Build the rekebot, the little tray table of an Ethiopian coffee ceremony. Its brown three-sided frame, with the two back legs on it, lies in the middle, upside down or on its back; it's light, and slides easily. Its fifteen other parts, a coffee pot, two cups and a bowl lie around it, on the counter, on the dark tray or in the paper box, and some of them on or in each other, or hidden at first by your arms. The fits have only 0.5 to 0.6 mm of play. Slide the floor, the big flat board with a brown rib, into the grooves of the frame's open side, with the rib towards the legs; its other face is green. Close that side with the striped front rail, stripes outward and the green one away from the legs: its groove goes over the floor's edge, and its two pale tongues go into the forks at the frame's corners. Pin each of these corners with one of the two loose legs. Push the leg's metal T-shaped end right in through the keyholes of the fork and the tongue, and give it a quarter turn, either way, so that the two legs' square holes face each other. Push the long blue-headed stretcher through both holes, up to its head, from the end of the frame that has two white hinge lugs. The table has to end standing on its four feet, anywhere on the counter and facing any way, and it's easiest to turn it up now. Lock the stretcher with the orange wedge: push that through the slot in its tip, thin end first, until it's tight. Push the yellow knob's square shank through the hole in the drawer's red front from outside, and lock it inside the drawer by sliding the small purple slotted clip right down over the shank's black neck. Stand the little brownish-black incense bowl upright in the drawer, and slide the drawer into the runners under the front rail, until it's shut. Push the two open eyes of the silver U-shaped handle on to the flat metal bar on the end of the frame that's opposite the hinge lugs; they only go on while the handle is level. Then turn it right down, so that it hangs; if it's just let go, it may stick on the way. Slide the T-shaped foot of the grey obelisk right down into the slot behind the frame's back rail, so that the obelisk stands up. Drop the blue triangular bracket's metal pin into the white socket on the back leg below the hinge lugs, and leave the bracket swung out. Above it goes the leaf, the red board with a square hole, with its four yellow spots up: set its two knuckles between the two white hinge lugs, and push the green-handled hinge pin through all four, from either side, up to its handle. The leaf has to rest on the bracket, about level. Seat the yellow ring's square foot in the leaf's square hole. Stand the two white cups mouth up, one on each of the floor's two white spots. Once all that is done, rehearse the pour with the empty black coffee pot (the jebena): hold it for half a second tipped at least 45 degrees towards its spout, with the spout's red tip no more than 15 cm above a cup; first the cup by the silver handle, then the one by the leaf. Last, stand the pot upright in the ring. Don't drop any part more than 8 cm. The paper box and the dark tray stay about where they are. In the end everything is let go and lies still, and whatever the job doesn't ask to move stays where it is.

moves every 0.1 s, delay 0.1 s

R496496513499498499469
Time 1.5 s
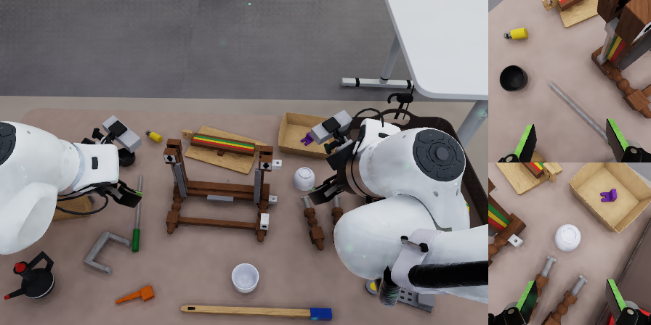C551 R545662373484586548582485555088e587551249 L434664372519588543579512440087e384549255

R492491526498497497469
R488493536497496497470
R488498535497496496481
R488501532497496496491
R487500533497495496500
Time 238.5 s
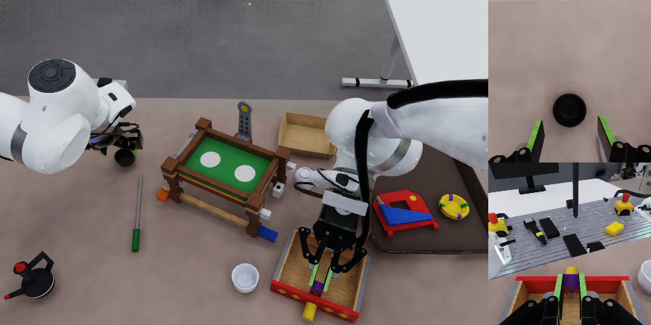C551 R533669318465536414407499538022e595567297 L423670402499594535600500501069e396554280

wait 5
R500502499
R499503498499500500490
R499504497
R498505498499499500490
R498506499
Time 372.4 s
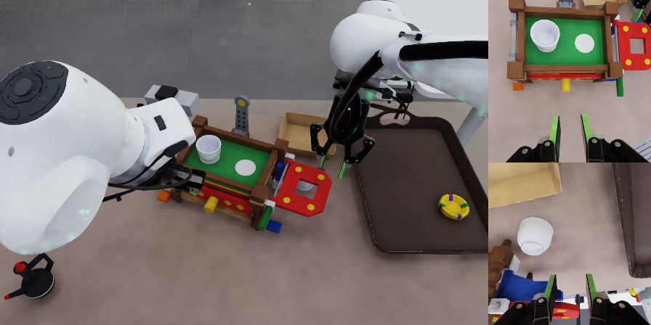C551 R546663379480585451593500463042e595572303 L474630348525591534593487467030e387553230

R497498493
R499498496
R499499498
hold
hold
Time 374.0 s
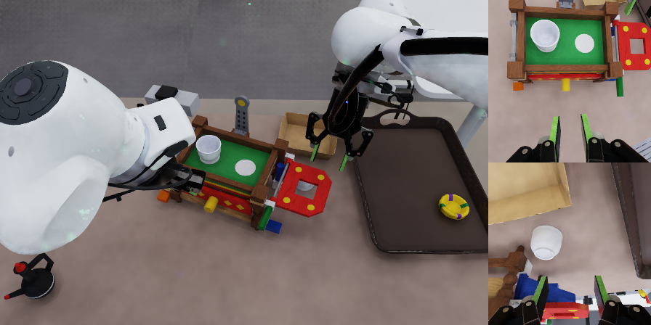C551 R544664385477586454590501457067e595575306 L474630348525591534593487467030e387553230

R490511515501504499500
R497505510
R496507505
R495509504500501499500
R495510504
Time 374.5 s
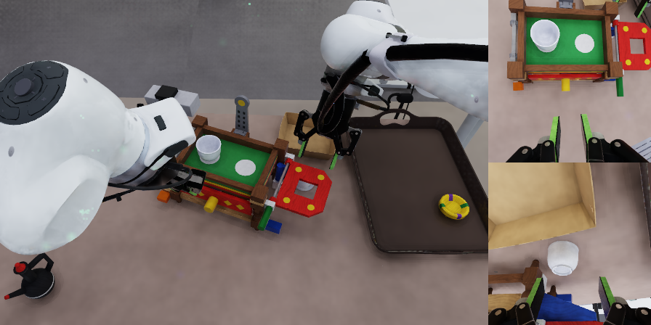C551 R539669390475586456588501453073e594580311 L474630348525591534593487467030e387553230

R497508503
R497506503500501499500
R496507503
R496508503500501500500
R498506503
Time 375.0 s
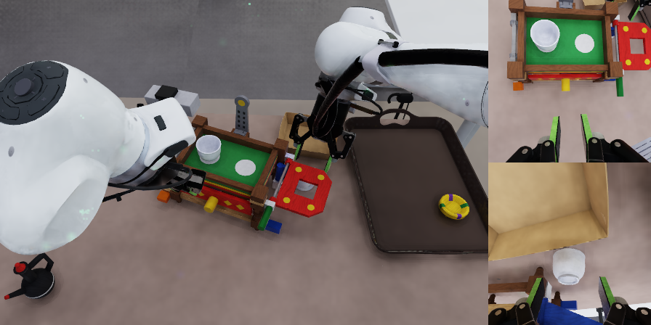C551 R537672391475586456587501452073e593581312 L474630348525591534593487467030e387553230

R500503502
hold
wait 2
R497507497
R495512494
R495514493501500499500
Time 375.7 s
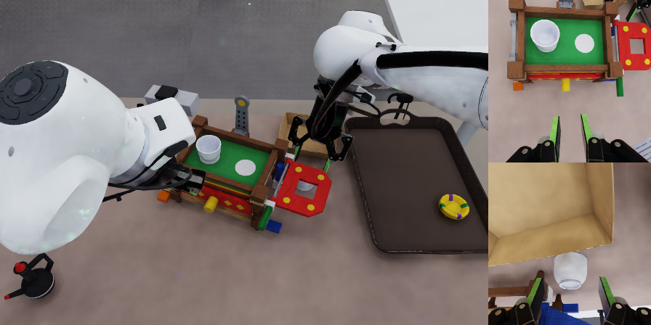C551 R537674391475586456587501451073e593582312 L474630348525591534593487467030e387553230

R497509495
R500505496
R500506497
R499507497
R498507497
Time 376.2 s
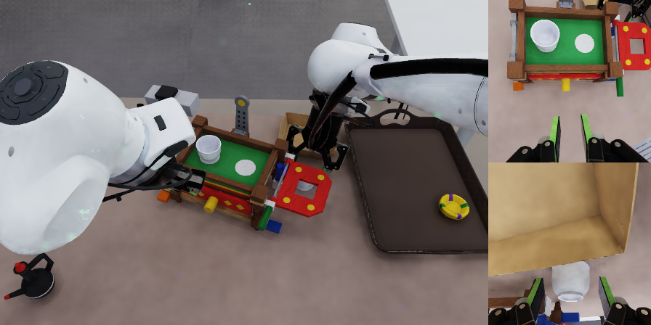C551 R535679389475587457587501451073e593581312 L474630348525591534593487467030e387553230

R498506497
R499505498
R500502499500500500460
R500501500500500500460
R500500500500500500460
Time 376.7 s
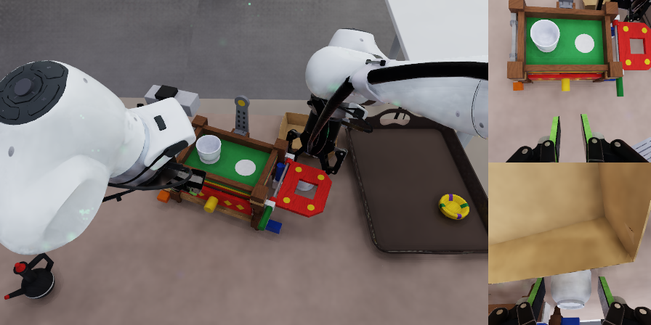C551 R534681388475587457587501451066e593581312 L474630348525591534593487467030e387553230

R500500500500500500460
R500500500500499500460
R501500500500499500460
R509490506501499501460 L496495502495499495540
R517479513502499502490 L492489504491497489540
